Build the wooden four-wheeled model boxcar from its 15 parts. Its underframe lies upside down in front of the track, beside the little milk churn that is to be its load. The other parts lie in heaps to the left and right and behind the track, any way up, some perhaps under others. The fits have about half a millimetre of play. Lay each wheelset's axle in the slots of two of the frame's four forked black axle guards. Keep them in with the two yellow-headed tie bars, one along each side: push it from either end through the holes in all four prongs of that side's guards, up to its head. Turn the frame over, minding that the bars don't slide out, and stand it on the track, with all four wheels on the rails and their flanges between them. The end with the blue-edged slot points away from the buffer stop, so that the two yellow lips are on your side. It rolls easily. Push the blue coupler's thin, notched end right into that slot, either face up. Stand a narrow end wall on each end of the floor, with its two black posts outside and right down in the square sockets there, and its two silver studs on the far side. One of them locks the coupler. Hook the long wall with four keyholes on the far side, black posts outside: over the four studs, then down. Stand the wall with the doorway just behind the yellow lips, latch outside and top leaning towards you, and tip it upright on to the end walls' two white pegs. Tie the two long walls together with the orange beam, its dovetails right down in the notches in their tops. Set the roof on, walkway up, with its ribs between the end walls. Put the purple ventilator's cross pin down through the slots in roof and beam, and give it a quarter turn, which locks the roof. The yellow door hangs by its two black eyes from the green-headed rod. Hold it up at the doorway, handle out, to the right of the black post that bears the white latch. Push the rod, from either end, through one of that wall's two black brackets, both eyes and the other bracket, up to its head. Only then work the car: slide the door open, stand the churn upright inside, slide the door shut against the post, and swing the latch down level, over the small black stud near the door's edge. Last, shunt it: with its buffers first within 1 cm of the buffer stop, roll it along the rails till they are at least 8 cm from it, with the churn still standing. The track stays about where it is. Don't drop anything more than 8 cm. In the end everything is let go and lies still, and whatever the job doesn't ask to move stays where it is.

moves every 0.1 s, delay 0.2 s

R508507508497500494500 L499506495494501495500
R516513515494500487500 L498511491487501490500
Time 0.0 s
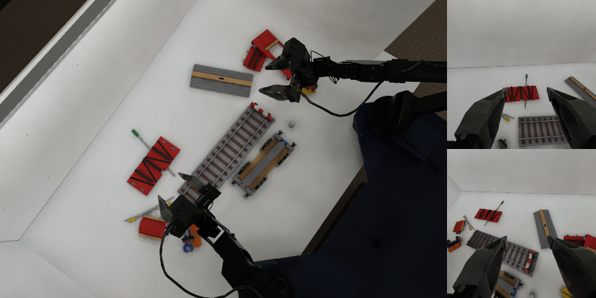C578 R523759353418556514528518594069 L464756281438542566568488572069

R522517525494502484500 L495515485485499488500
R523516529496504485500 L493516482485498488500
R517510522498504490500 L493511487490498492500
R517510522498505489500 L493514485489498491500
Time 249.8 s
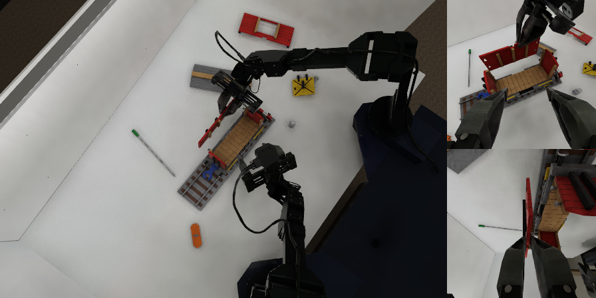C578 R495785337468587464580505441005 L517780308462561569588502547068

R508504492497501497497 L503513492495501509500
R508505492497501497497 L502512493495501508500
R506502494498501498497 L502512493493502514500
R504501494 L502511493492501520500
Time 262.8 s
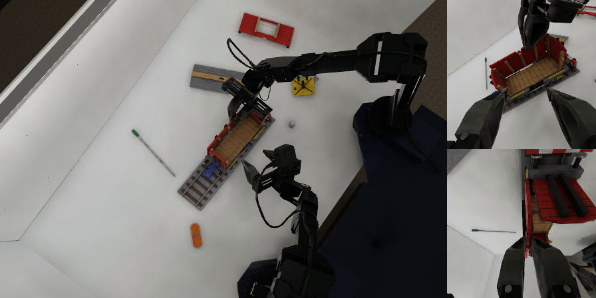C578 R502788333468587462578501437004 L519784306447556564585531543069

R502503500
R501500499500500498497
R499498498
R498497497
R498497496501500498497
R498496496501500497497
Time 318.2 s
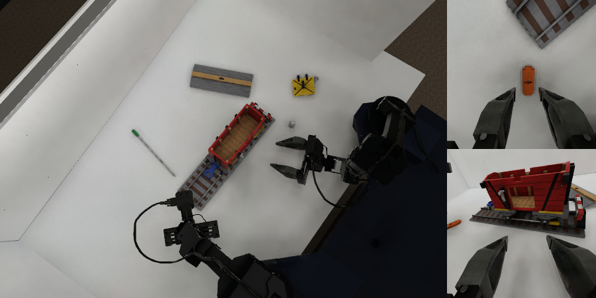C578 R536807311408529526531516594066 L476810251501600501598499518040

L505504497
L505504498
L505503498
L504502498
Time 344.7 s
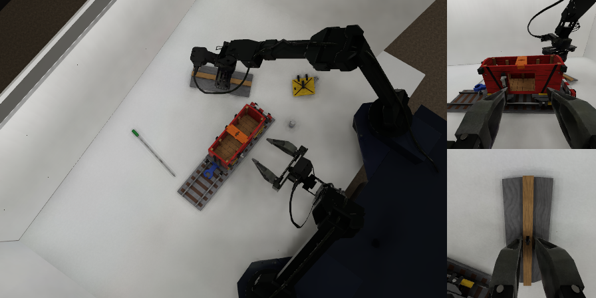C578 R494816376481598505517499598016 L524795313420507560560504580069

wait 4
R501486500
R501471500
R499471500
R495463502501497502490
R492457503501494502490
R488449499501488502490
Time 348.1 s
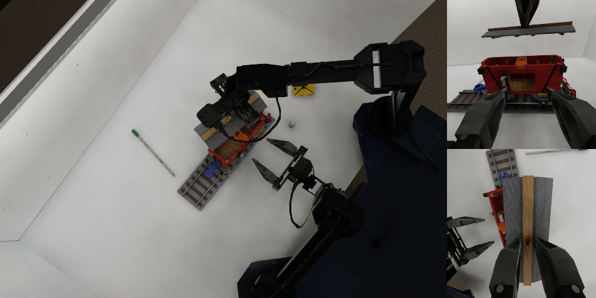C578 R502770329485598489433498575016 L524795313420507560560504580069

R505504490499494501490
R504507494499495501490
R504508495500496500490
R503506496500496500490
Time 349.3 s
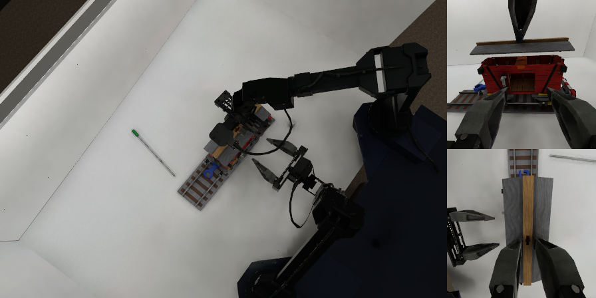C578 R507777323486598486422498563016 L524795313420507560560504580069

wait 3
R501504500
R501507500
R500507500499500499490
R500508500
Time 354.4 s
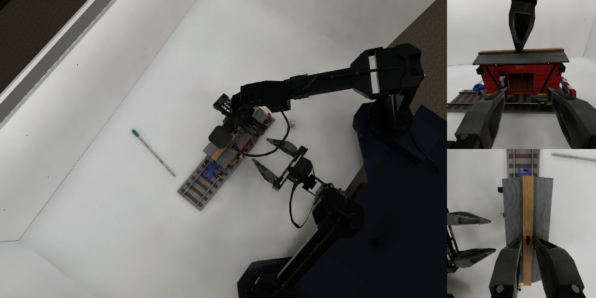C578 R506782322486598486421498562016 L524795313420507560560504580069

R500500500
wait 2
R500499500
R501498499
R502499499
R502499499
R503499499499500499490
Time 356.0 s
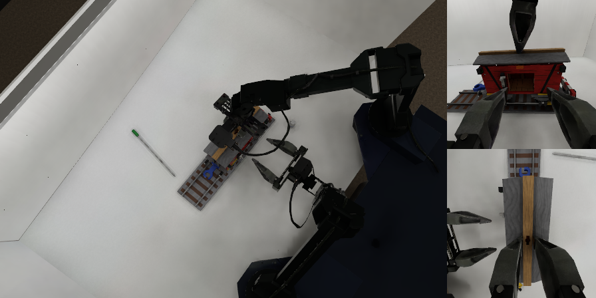C578 R506782322487598485421499562016 L524795313420507560560504580069

hold
R500498499
R499498499
R499498499
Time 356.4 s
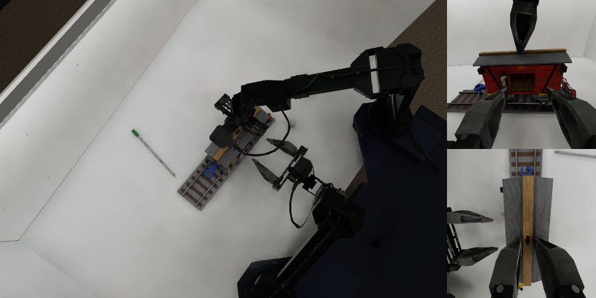C578 R507783322488598485421500562016 L524795313420507560560504580069

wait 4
R499501501
R499502501
R499503501
R500503501
R500503501
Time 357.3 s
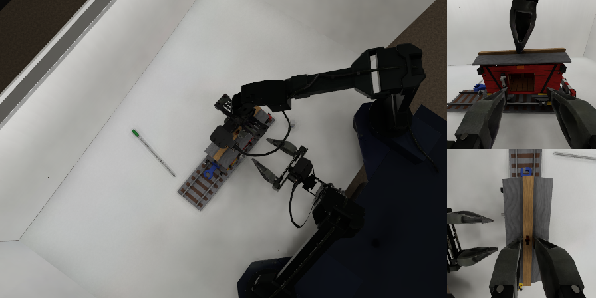C578 R507782322487598485421499562016 L524795313420507560560504580069

R500503501
R501504501
R501504502
R500503502
R501503501
R500503501
R500503501
R500502501
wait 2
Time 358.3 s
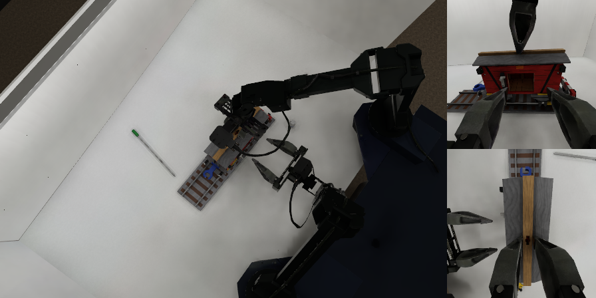C578 R507783322487598485421499562016 L524795313420507560560504580069

hold
R500501500
hold
R500502500
R500503500
R501503500
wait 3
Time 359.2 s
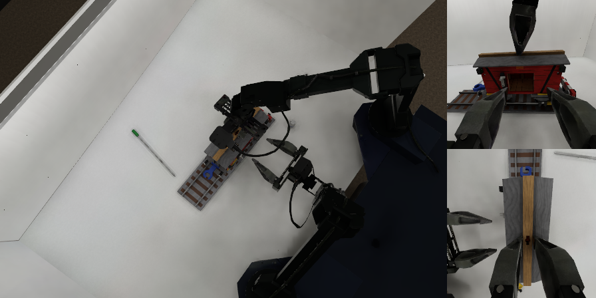C578 R506784322487598485421499561016 L524795313420507560560504580069

hold
R500500500
R500500500
hold
hold
R500500500500500500514
R500500500500500500510
R500500500500500500507
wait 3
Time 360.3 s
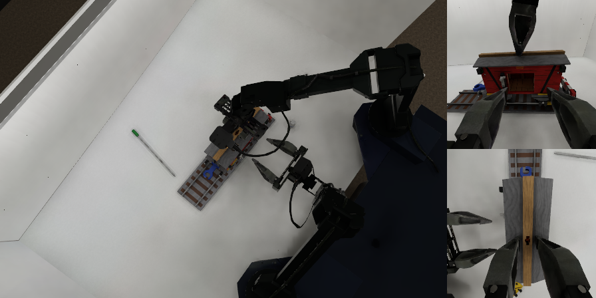C578 R506784322487598485421499561025 L524795313420507560560504580069

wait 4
R501486502
R503471505
R505462509501495500500
R507458513502491501500
R515472520502488500500
R521483526503487500500
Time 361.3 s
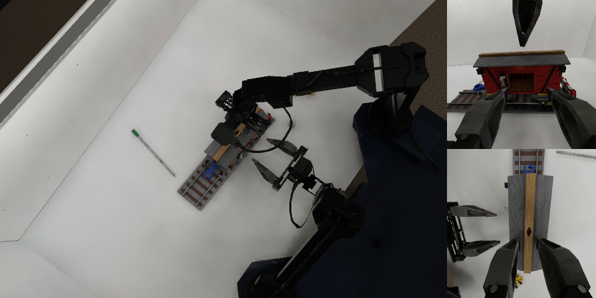C578 R509777324490598485419501558025 L524795313420507560560504580069

R524492527502489499500
R527499527502490498500
R529504527502490498500
R530506528502491498500
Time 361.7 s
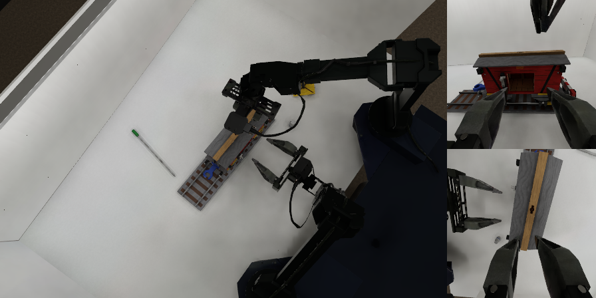C578 R516772332494599485411501545025 L524795313420507560560504580069

R530509528502492498500
R529510527502492498500
R528511527502492499500
R529513526501493499500
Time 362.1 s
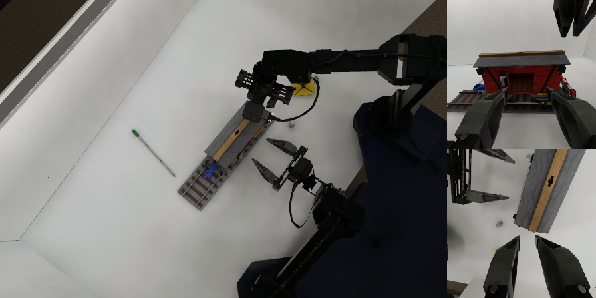C578 R527776344499599487406504533025 L524795313420507560560504580069

R529514527501493498500
R529515526502493498500
R528516526502492498500
R529517525502492498500
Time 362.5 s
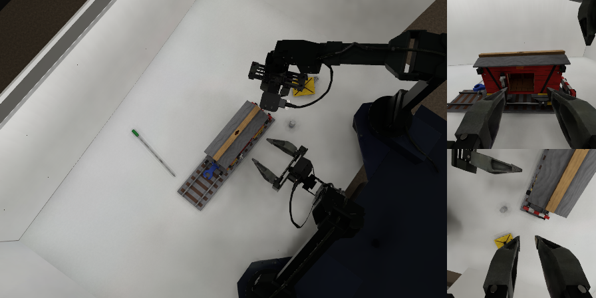C578 R535780352502599488403505525025 L524795313420507560560504580069

R529518525502493498500
R528519524502492498500
R528521524501491497500
R528521524501492497500
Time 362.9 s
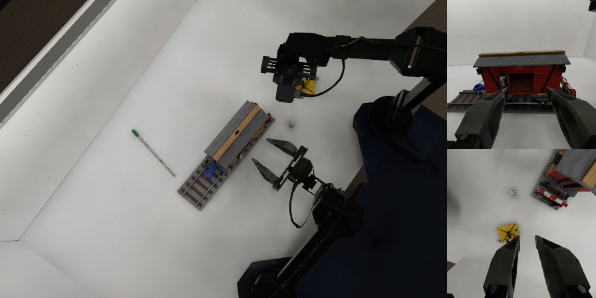C578 R546787362505599490401506513025 L524795313420507560560504580069

R528525522502491496500
R526526519502490496500
R522525514501490496500
R518520511501492496500
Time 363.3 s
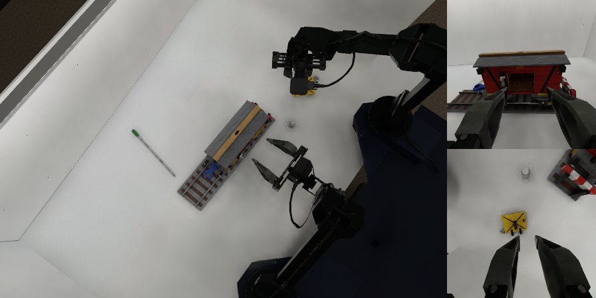C578 R554794371507599493400508502025 L524795313420507560560504580069

R513513506500495497500
R510514502500496497500
R508515500500496498500
R507515499500496498500
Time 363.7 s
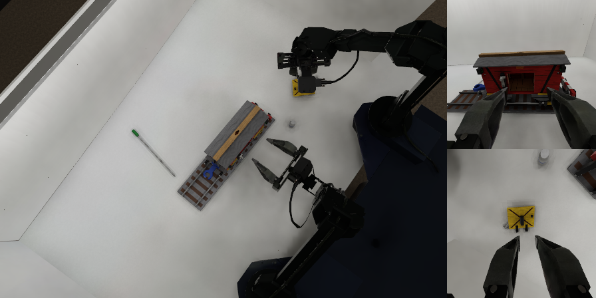C578 R558798374510599495401509495025 L524795313420507560560504580069

R506513500500497498500
R506512499500498497500
R507512499499497497500
R507512499499497498500
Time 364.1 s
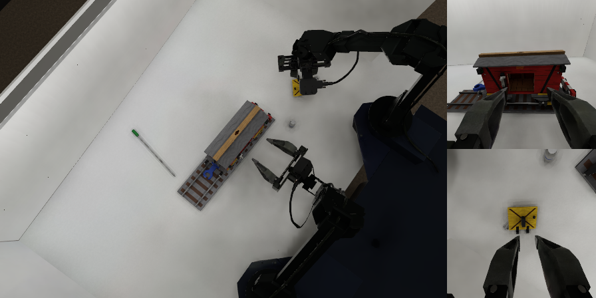C578 R558802374510599496401510492025 L524795313420507560560504580069

R507512499500497498500
R506509498
R505506498
R505504498
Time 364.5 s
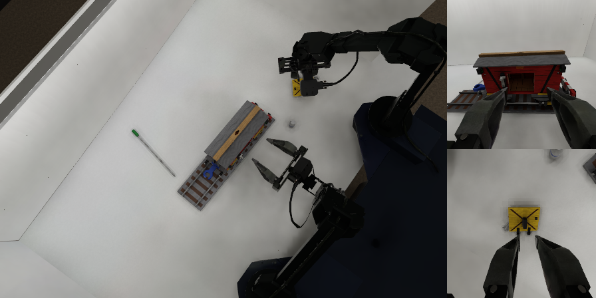C578 R559805375511599496401510489025 L524795313420507560560504580069

R505503497
R504503498
R504503498
R503502498
R503501498
hold
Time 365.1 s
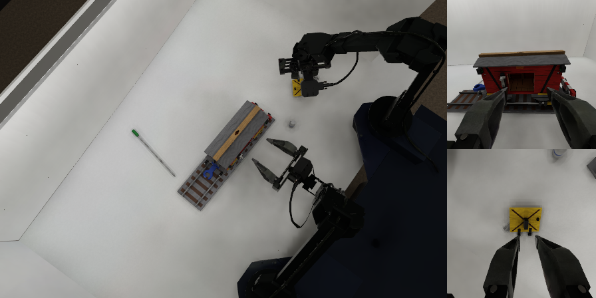C578 R560805375512599496401512489025 L524795313420507560560504580069

hold
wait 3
R499510497500503495500
R499517495499504491500
R497517496499503490500
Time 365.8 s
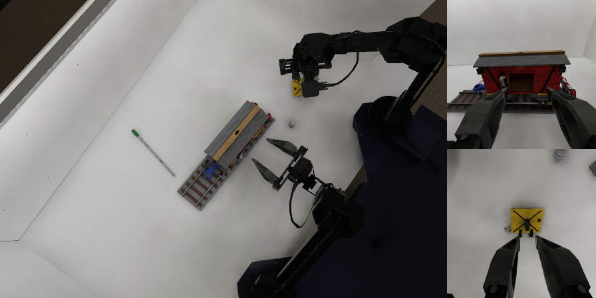C578 R561806374514599496401513489025 L524795313420507560560504580069

R496514499500502494500
R497512501501501497500
R496507502
R496506502
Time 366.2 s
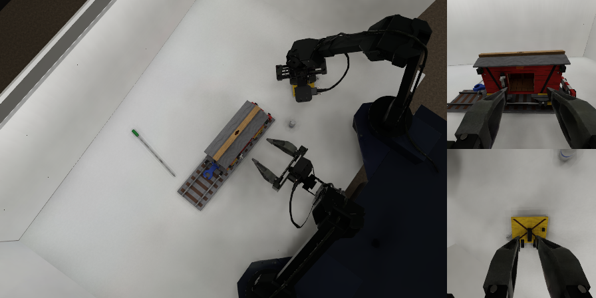C578 R562813372525597494403525493025 L524795313420507560560504580069

R497506502
R498506503
R500506501
R501507501
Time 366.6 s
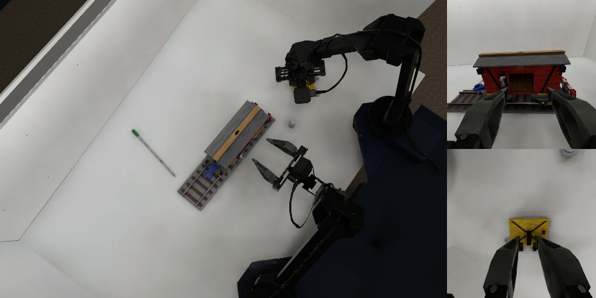C578 R562815372525597494403524493025 L524795313420507560560504580069

R502507501
R502504501
R501502501
hold
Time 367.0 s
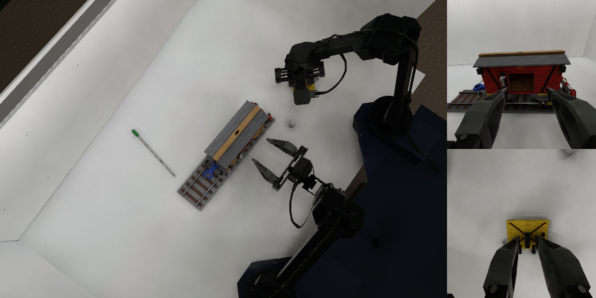C578 R562817372524597495403524493025 L524795313420507560560504580069

hold
R501500501500501500476
R500499502500501500476
R500500501500501500489
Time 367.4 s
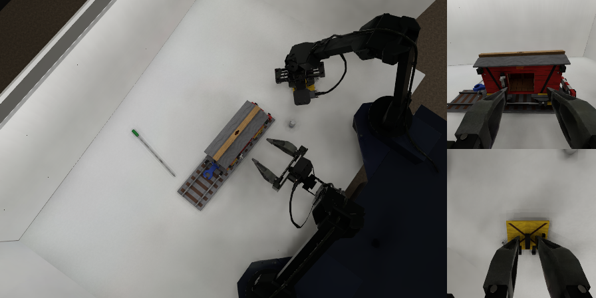C578 R562817372524597495403524493012 L524795313420507560560504580069

R500500501500501500495
R500500500500501500495
R500500500500500500495
hold
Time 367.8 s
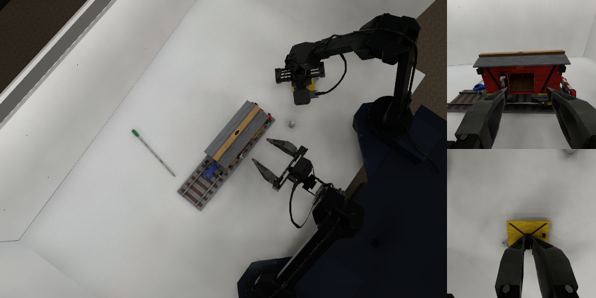C578 R562817372525597495403524493007 L524795313420507560560504580069

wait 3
R500485500
R500471500
R497458502501500503495
R493454504502500505495
R480465511502500508495
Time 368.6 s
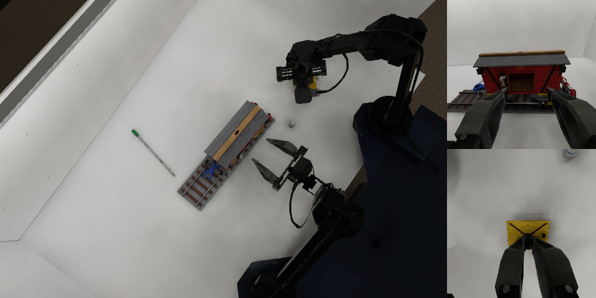C578 R563812372526597494403525494007 L524795313420507560560504580069

R469476517502499510495
R464484519503499510495
R462493520503500510495
R461502521503500509495
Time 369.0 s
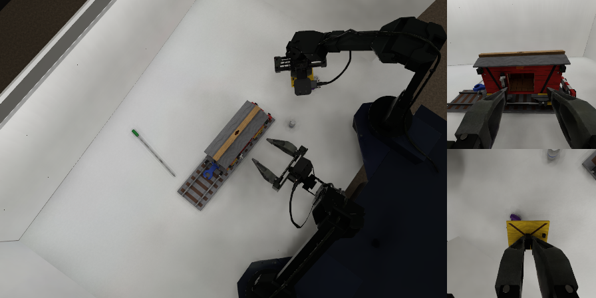C578 R556801376516599496402516494007 L524795313420507560560504580069

R461507521502499508495
R465514519503499509495
R471518515503500510495
R476519513503500509495
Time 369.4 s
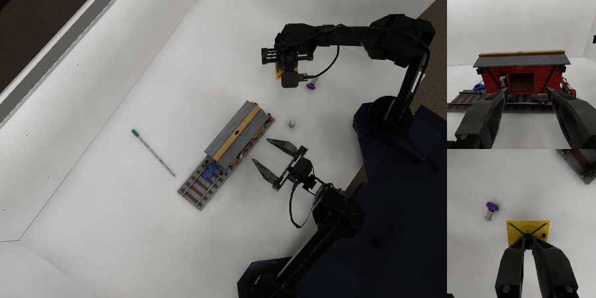C578 R545804381509600498401509494007 L524795313420507560560504580069

R480515512502500508495
R486513508501499505495
R490511505501499503495
R493509503
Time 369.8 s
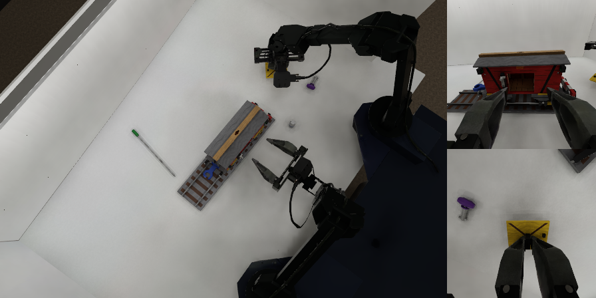C578 R539812385500600499400500495007 L524795313420507560560504580069

R493506503
R494505502
R495506502
R495506502
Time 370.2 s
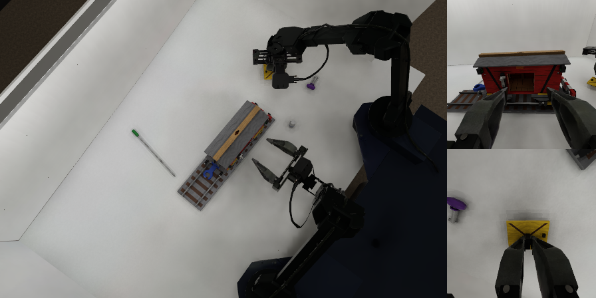C578 R538816385500600499400500494007 L524795313420507560560504580069

R495505502
R495502502
R495499502
R495498502
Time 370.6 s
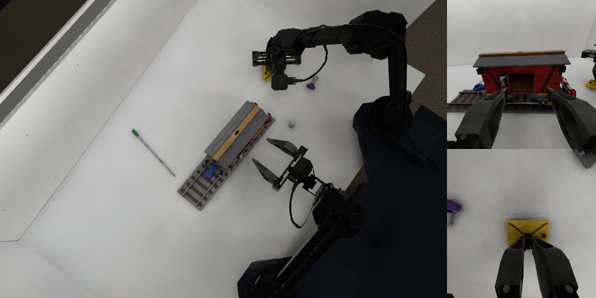C578 R538818385500600499400500494007 L524795313420507560560504580069

R495497502
R495497502
R495497502
R496497502
R497498502
R498498502
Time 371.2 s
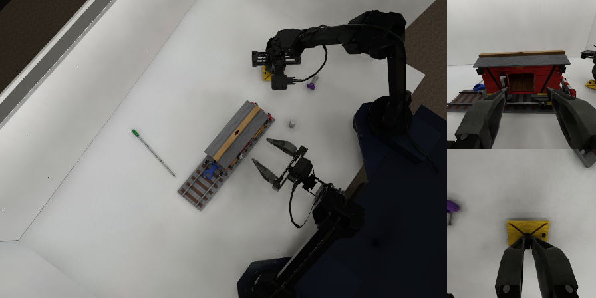C578 R538818385499600500400499494007 L524795313420507560560504580069

R499498501
R499499500
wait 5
R500501501
R500504501
R500504500
R501504499
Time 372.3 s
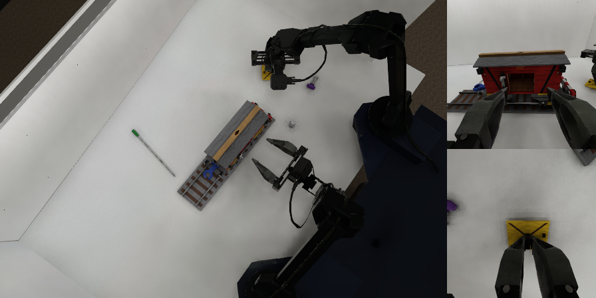C578 R537818386499600500400499494007 L524795313420507560560504580069

R502504499
R502504499
R502504499
R502504498
R502504499
R502503499
R501502499
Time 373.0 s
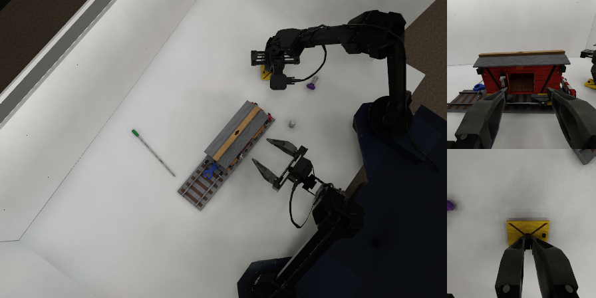C578 R537818386498600500400498494007 L524795313420507560560504580069

hold
hold
R500500500500501500514
R500500499500500500510
R500500500500500500506
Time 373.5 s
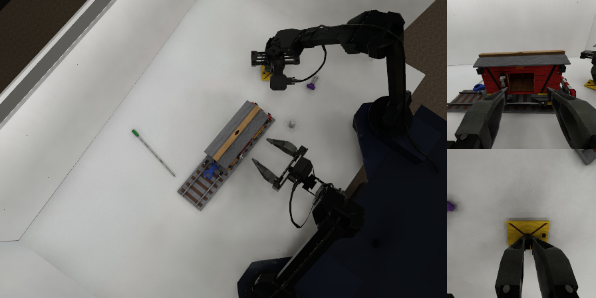C578 R537819386499600500400499494009 L524795313420507560560504580069

hold
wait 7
R501487500 L499487499500509499500
R501473499 L497474499500516499500
R502461498503504500500 L493467497501521498500
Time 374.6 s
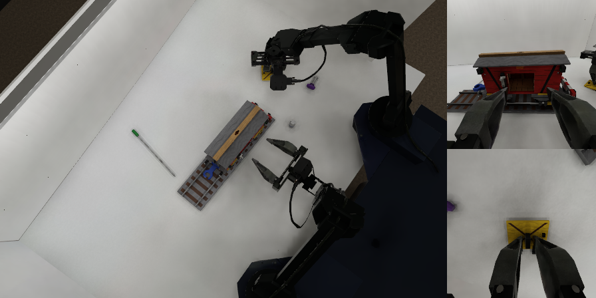C578 R537819386499600500400499494016 L524794313422507562563505578069

R502458497505507500500 L488467495501522498500
R512464488508510499500 L483471492500520499500
R522472479509511498500 L482475490500520499500
R519481481507508499500 L486483492500515499500
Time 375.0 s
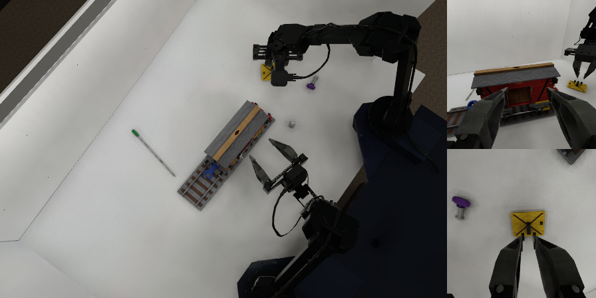C578 R539808386500600504400500502016 L523784312439508579579503561069

R522488480507507499527 L486488491500513499500
R529493478507509498527 L487490491499513499500
R529495476507508498515 L485490490499512499500
R530500475507508498500 L484492490499512499500
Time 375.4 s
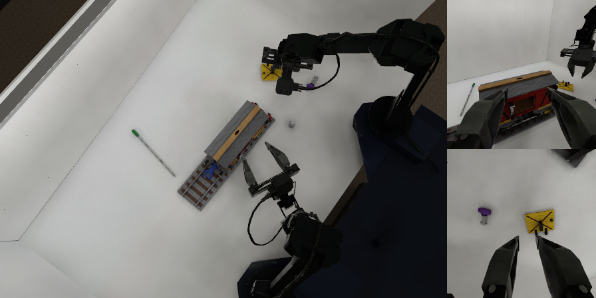C578 R548801379504599514402501518040 L518777309457508590590501543069

R533504475507509498500 L485494489500512499500
R529505479507507498500 L487496490500511500500
R528511483508508497500 L486496490499511500500
R530518485508511497500 L486496490499513499500
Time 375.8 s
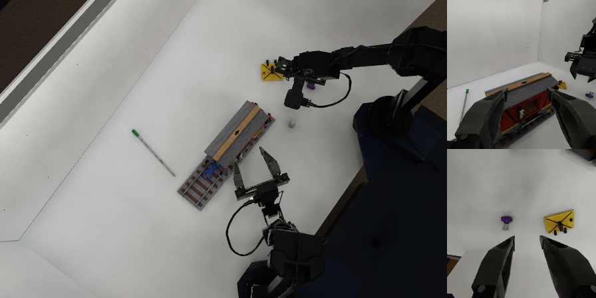C578 R557801372507597522404501529042 L513774306469508595595500531069

R524527493507509497500 L484497488499513499500
R518533501506506497500 L484499488499513499500
R511524502503502497500 L486502488499514499500
R507513500 L486503488499514499500
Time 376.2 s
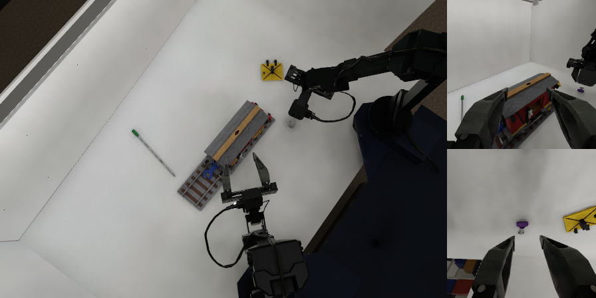C578 R566808369513594531410498543042 L507772302485508599599500515069

R504505499 L485504488500515499500
R504503498 L486505489500516499500
R504503498 L484508489500518498500
R504503498 L483511489500520498500
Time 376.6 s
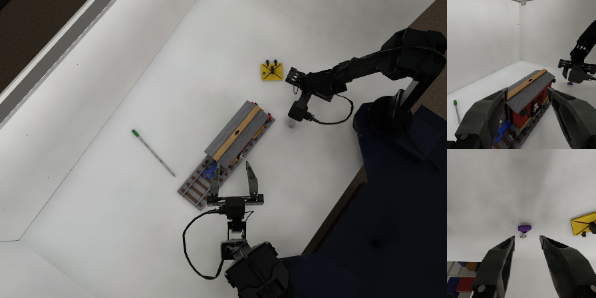C578 R567810369514594532410499543042 L503773298500509600600499500069

R503502499 L485516490500521499500
R502501499 L488518491500519499500
L491516493500515499500
L495514495500512499500
